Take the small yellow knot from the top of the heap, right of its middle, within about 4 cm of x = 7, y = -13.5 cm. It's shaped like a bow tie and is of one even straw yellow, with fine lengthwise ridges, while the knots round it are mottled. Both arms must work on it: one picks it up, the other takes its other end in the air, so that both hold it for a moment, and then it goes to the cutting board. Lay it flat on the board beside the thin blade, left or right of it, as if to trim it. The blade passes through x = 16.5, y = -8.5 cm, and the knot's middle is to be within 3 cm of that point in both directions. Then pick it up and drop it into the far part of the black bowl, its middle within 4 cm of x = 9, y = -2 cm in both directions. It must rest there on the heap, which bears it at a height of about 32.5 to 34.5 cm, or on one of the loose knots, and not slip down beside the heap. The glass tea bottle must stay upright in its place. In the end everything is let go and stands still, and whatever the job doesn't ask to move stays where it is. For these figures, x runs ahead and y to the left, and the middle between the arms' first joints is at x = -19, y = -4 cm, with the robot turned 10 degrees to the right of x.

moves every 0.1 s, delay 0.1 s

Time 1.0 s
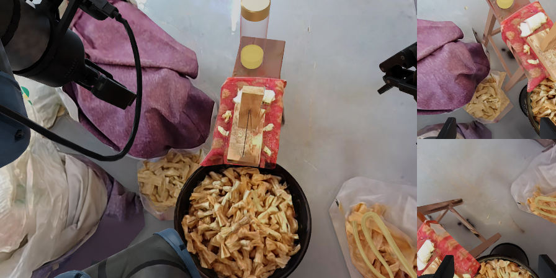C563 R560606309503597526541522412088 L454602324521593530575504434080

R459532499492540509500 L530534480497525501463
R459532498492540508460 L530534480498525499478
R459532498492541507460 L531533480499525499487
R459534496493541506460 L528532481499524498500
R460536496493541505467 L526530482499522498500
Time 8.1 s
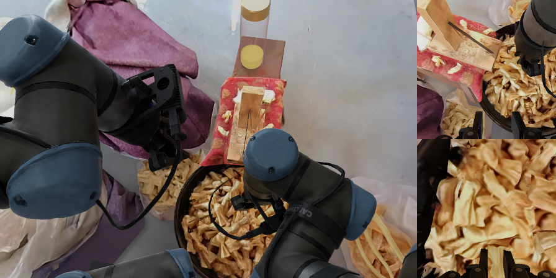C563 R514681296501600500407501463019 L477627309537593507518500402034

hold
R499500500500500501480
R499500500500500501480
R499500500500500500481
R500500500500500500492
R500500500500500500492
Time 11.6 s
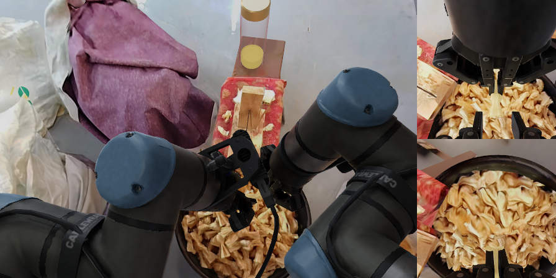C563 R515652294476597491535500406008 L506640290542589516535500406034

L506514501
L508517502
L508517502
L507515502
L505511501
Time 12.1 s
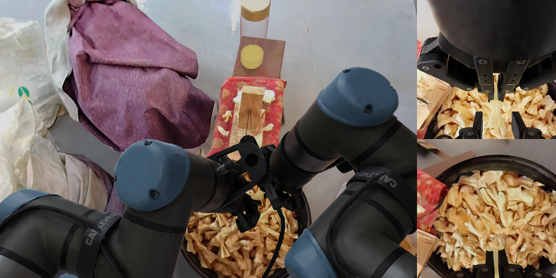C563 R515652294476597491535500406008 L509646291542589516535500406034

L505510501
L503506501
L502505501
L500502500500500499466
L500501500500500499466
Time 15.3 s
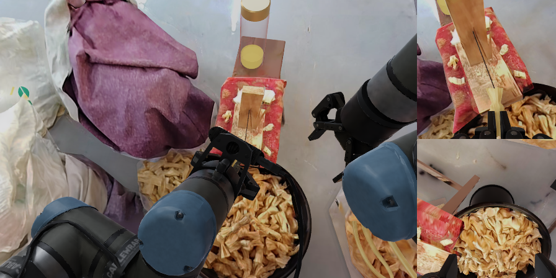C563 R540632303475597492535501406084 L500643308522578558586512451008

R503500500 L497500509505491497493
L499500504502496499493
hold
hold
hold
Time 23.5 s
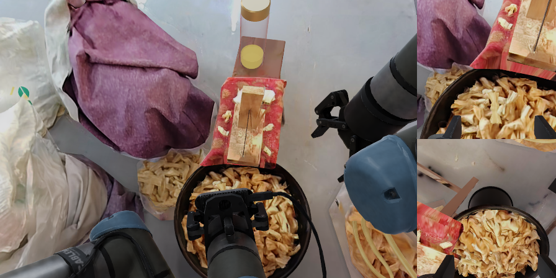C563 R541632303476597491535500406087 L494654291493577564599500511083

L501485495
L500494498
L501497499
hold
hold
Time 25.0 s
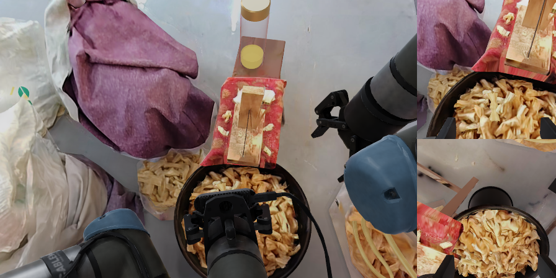C563 R541632303476597491535500406087 L494649289493576564599500511088

done
